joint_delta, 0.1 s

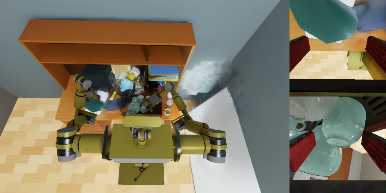R joints -63 106 -115 74 46 -95 -93, 401 -5 85, -28 68 -67, -80 -56 -23, 71. L joints -122 -84 107 -115 -24 142 -34, 416 427 187, 0 -2 -100, 3 -100 2, 83. Camera -143 2 1349, 47 -2 -88, 1 -100 2

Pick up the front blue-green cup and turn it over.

R500492489501505505510502
